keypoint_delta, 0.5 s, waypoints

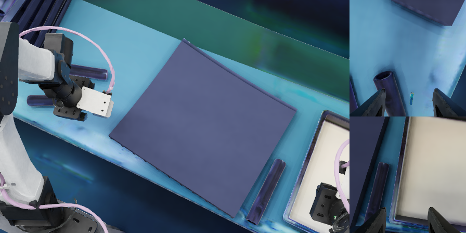R 322 756 97, 14 86 49, 96 1 -30, 41. L -229 872 330, 15 99 4, -22 7 -97, 46. Camera 959, 0 94 33, 100 0 0

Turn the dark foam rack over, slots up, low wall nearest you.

R500500500495500501504500499 L637491390476507585511464570
